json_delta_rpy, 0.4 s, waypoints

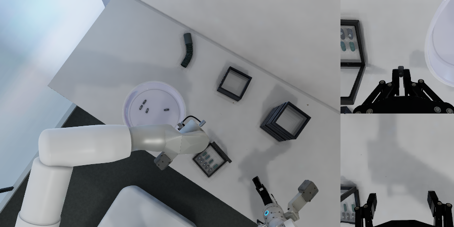R 469 -225 98, 36 12 -93, -30 -92 -24, 72. L 491 70 81, 10 -2 -100, 24 97 0, 6. Camera 397 95 1158, 11 7 -99, 53 -85 0

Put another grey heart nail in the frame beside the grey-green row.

{"right": {"position": {"x": 0.1, "y": -0.1, "z": 0.0}, "rotation": {"roll": -0.1, "pitch": 0.0, "yaw": 0.0}}, "left": {"position": {"x": -8.3, "y": -55.4, "z": -14.8}, "rotation": {"roll": -0.2, "pitch": -1.3, "yaw": -2.5}, "grip": 0.05}}
